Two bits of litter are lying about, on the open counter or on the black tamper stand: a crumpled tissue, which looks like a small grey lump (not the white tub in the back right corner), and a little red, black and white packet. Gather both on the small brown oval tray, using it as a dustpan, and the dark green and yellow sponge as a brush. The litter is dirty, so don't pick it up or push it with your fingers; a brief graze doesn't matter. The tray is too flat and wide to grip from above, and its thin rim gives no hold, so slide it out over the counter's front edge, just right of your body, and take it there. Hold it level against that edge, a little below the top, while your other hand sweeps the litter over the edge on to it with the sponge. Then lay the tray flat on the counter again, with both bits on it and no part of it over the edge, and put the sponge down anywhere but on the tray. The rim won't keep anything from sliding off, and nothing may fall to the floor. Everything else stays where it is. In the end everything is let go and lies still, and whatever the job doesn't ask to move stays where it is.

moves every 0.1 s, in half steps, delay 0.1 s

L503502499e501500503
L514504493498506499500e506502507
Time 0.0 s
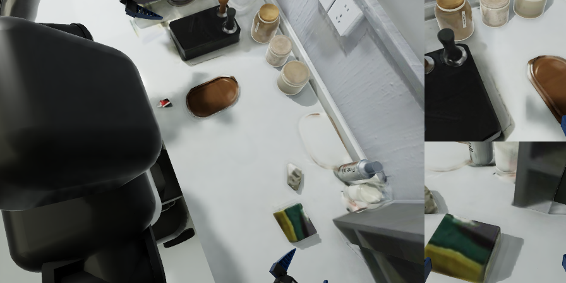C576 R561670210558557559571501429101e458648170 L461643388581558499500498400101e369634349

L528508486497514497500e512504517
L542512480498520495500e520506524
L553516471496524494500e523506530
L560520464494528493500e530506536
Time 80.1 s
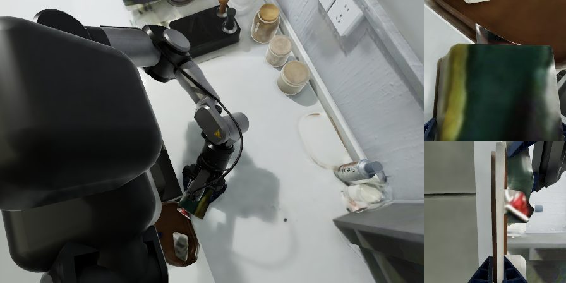C576 R457708224584505554505400502006e422646189 L485705252469571436410500543084e467646346

L487500481
L487500481
L488498479
L488498479
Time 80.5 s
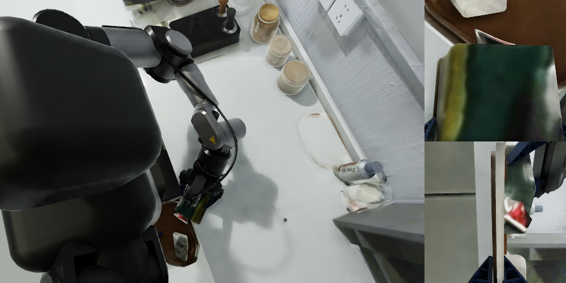C576 R457708224584505554505400502006e422646189 L482705249469571436410500544084e468646345

L488500479
L488500479
L486500478
L486498478
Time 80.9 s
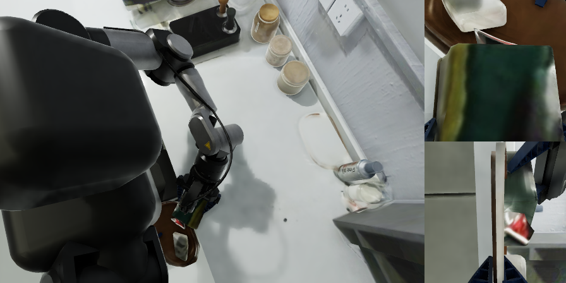C576 R457708224584505554505400502006e422646189 L480705245469571436410500544084e468646343

L496496494e509492500
L503494508e509488509
L509496515
L508490512
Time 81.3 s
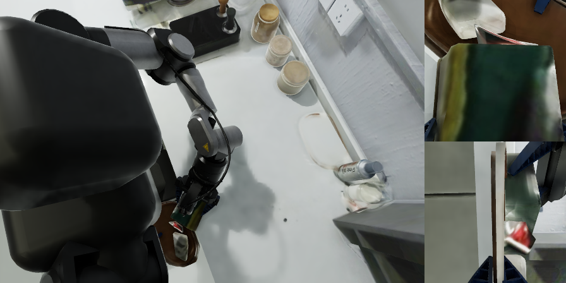C576 R457708224584505554505400502006e422646189 L479704244469571436410500544084e469645343

L509482513
L509478513
L507476510
L505476509
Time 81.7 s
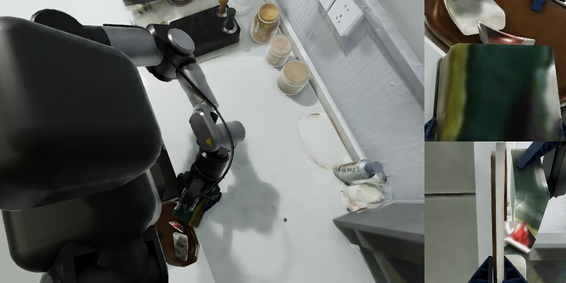C576 R457708224584505554505400502006e422646189 L481701247469571436410500544084e470643345

L507476510
L504484506
L502494501
hold
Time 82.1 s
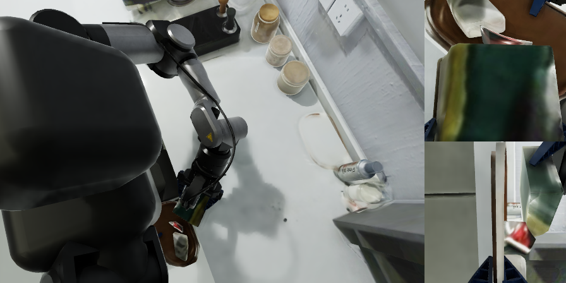C576 R457708224584505554505400502006e422646189 L482697248469571436410500544084e470642347

hold
L501500512
L505502522
R495498498 L505502527
R487496494 L505502527
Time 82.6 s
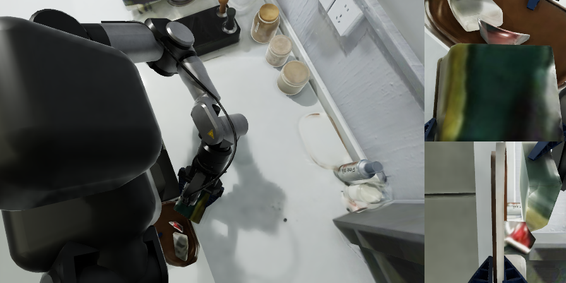C576 R457707223584505553504400502006e422646189 L483698251469571436410500544084e470641349

R486492496 L505502528
R489486499501500498495 L505502528
R490482498 L505502528
R493486497 L504502524
